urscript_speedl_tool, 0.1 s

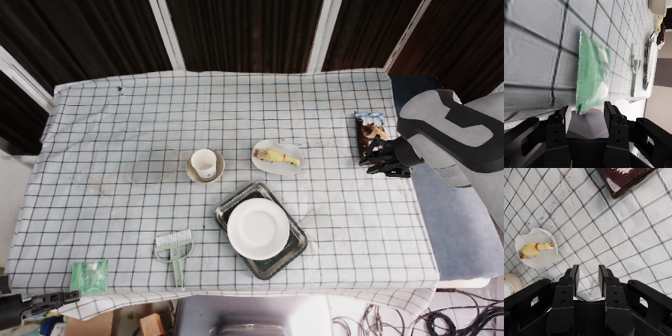R 302 701 316, -42 90 10, 73 40 -56, 24. L -485 849 0, 81 53 25, 51 -85 16, 40. Camera 865, -1 92 40, 100 1 0

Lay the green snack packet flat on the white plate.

speedl(in_tool([0.000, 0.000, 0.000, 0.00, 0.00, 0.00]), a=5) # right
rq_move(182) # right
speedl(in_tool([0.000, 0.000, 0.000, 0.00, 0.00, 0.00]), a=5) # left
rq_move(146) # left
